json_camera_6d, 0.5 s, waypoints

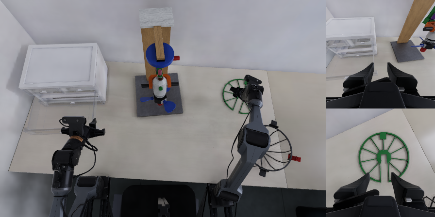R 430 -64 1102, 14 6 99, 88 45 -15, 56. L -306 54 841, 2 -49 87, 100 4 0, 34. Camera 1088, 2 -37 -93
{"right": {"position": [0.430, -0.064, 1.102], "rotation": [0.451, -0.892, -0.012, 0.881, 0.447, -0.154], "gripper": 0.056}, "left": {"position": [-0.306, 0.054, 0.841], "rotation": [0.036, -0.872, -0.488, 0.999, 0.041, 0.001], "gripper": 0.034}}

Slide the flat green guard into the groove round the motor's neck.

{"right": {"position": [0.443, -0.048, 1.110], "rotation": [0.432, -0.896, 0.101, 0.897, 0.415, -0.153], "gripper": 0.057}, "left": {"position": [-0.306, 0.054, 0.841], "rotation": [0.036, -0.872, -0.488, 0.999, 0.041, 0.001], "gripper": 0.034}}
